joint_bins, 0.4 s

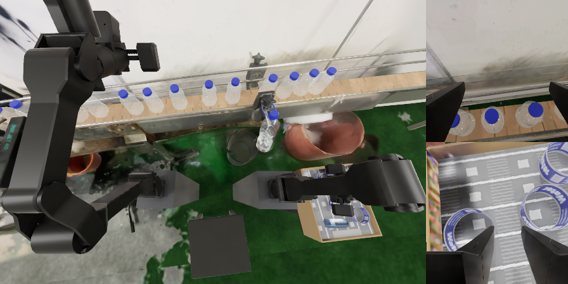R joints -88 95 16 19 3 4, 2 -497 -62, -3 -50 -87, -100 5 1, 27. L joints 1 69 74 -44 -1 1, 350 238 290, 78 3 -63, 2 -100 -2, 86. Camera -17 1 635, 31 2 -95, 1 -100 -2

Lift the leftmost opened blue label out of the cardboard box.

134 126 131 123 131 133 78 128 128 128 128 128 128 255
